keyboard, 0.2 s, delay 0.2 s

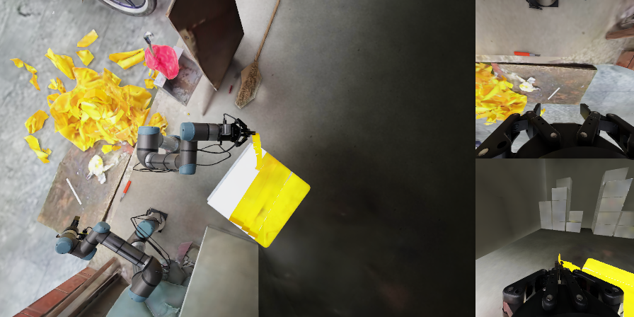R 68 1066 161, 92 39 3, 3 2 -100, 4. L -1033 1497 -359, -43 89 14, -33 -1 -94, 88. Camera 2109, 0 100 4, 100 0 0

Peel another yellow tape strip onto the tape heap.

R> a38 r1 w28 q5 x4
